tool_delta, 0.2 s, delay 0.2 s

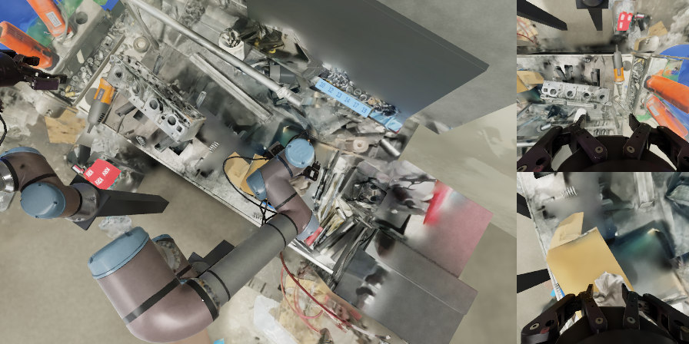R 93 1065 114, -4 99 -10, 76 10 64, 60. L -554 749 366, 28 86 42, -84 1 55, 88. Camera 1170, 0 99 12, 100 0 0

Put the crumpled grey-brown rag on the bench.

R503490497501500500441
